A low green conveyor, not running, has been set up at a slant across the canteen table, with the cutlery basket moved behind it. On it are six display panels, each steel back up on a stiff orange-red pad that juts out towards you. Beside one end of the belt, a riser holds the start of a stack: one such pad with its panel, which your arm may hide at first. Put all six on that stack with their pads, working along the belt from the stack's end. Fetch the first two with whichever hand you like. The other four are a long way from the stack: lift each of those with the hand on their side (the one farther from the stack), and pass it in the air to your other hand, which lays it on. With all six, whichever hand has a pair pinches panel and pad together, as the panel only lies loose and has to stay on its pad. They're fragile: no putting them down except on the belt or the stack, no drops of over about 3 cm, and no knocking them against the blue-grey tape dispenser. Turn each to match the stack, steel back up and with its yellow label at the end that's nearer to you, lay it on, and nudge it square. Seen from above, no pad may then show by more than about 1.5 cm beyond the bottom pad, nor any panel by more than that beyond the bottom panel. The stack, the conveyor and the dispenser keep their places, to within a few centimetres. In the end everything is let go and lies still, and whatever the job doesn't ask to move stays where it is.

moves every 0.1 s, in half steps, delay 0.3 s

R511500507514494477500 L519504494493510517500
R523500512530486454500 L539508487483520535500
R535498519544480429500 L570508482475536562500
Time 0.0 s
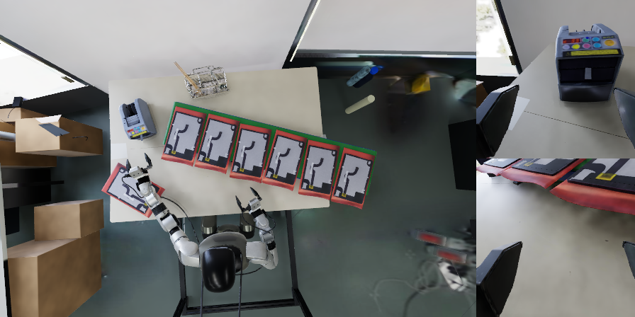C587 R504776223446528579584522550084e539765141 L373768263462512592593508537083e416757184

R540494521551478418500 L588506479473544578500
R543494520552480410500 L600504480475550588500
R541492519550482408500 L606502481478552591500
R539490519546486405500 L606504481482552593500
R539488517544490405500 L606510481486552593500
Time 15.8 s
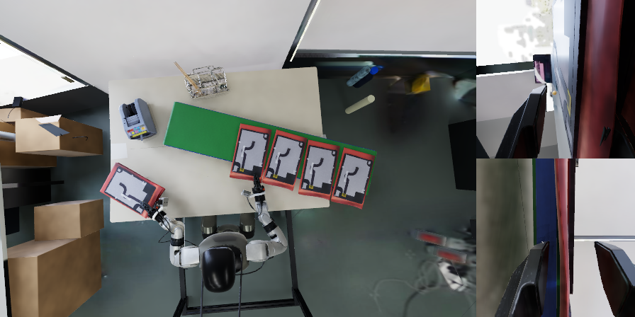C587 R517777247477503597499400503030e548765161 L379770204420523555519597487033e424768142

R482474499502494500494 L609510471506528500500
R466452495504488502494 L627514491511544507500
R415448483504472502494 L647520514515566507507
R370450473508456503494 L656524525516578505507
R340456467510446503494 L648516530518584501500
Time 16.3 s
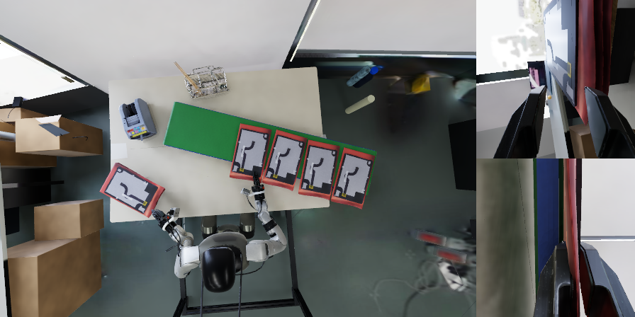C587 R516776248476504597499400504007e547766163 L396769194426525563518597483033e429763130

R331462462510442503494 L632510527516584497500
R327472457506442502494 L611502521512584495500
R329474456506442502494 L595496518511582493500
R355478460504450502494 L571492514509570493500e437454531
R382484466504458500494 L557494511505560492500e453468532
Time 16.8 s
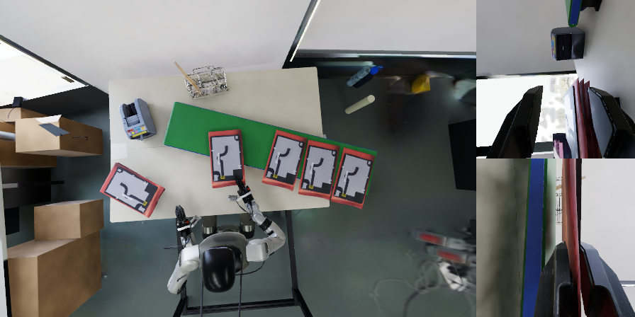C587 R489770241446504584499400504007e545767168 L423769201474506596499600493040e425750121

R432488478504476502494 L528502504501532492500
R465486489506488502494 L508510501495512494500
R486484495506496504494 L494512498492496495500
R490480499506498504494 L492514497492496495500
R490480499506498504494 L492514497492496497500
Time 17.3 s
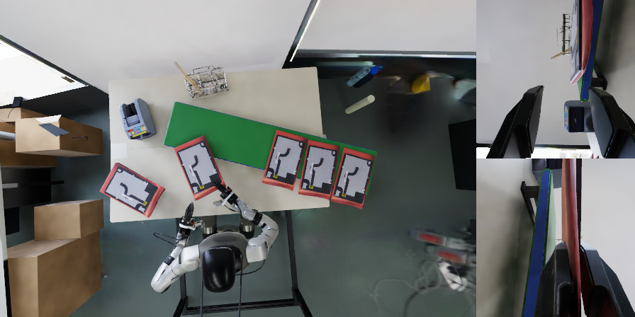C587 R465769234424504565498400504007e538770178 L436765206522497597498600503040e413742127

R490480499506498504494 L490514497492494497500
R492482499506496504494 L492512497494496498500
R494486500504498504494 L494508500
R496490500 L498506500
R500496500
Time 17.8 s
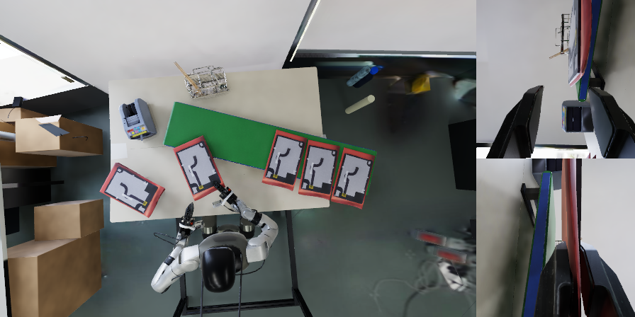C587 R464769234424503565498400503007e537770178 L436766206522499598500600501040e413742127

hold
hold
hold
hold
L504502522
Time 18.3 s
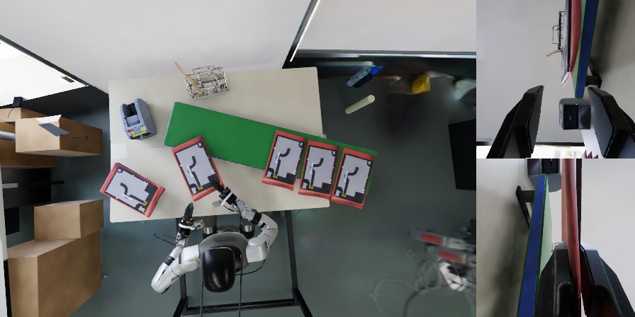C587 R463767234423501564499400501007e537770178 L435767206521500598500600500040e413743127

L508502547
L511506565
L510512571
L511512565494498500490
L509512557494498500490
L505510533496498502464
L501508514498498502469
